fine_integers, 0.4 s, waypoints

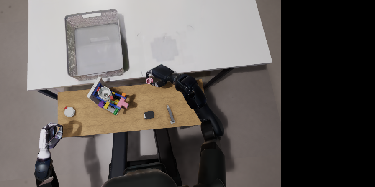R 488 -109 77, -21 76 -61, 89 41 20, 25, tips -55 89 160, -59 135 172, -48 91 112, -66 101 104, -85 106 97. L 321 307 184, 41 -91 7, 84 41 35, 0, tips -4 104 160, -6 136 166, 13 109 112, 26 107 111, 47 108 113. Camera 208 -24 1061, 22 -3 -97, -16 -99 -1
48812,-10862,7676,-11804,-20433,-8147,2475,-5464,8925,15983,-5889,13508,17156,-4804,9069,11200,-6582,10062,10393,-8452,10573,9658,32075,30683,18397,10459,11209,-6349,36,-425,10449,15981,-566,13642,16597,1267,10914,11244,2639,10653,11105,4680,10843,11334

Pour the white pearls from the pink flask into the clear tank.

48185,-16113,4569,-13051,-18759,-8677,0,-5464,8915,15988,-5888,13490,17151,-4798,9071,11190,-6582,10062,10393,-8452,10573,9658,32075,30686,18388,10458,11210,-6348,0,-438,10361,16014,-566,13633,16593,1265,10916,11238,2639,10653,11105,4680,10843,11334
